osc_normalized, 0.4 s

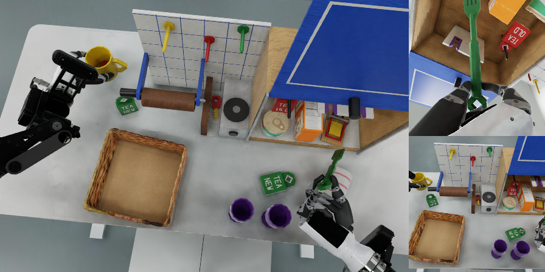R 329 -227 163, 96 9 26, 5 88 -48, 11, tips -3 147 195, -4 162 211, -19 118 166, -41 124 160, -62 131 156. L 556 301 80, 63 -53 -56, 64 77 0, 63, tips 12 106 204, 12 185 213, 27 115 170, 49 119 164, 70 124 158. Camera 176 0 757, 32 3 -95, 13 -99 1

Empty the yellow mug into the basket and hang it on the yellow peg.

[0.000, 0.000, 0.000, 0.000, 0.000, 0.000, 1.00, 0.000, 0.000, 0.000, 0.000, 0.000, 0.000, 0.000, 0.000, 0.000, 0.000, 0.000, 0.000, 0.000, 0.000, 0.000, -0.003, 0.005, 0.037, 0.000, 0.000, 0.000, 0.60, 0.000, 0.000, 0.000, 0.000, 0.000, 0.000, 0.000, 0.000, 0.000, 0.000, 0.000, 0.000, 0.000, 0.000, 0.000]
